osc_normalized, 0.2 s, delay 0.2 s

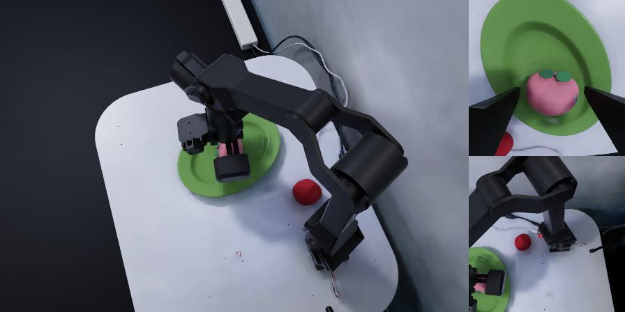R 114 -247 45, -2 2 -100, -17 -98 -2, 85. Camera 199 45 798, -11 -33 -94, -95 32 0

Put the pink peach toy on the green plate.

[-0.001, 0.003, 0.143, 0.000, 0.000, 0.000, -1.00]
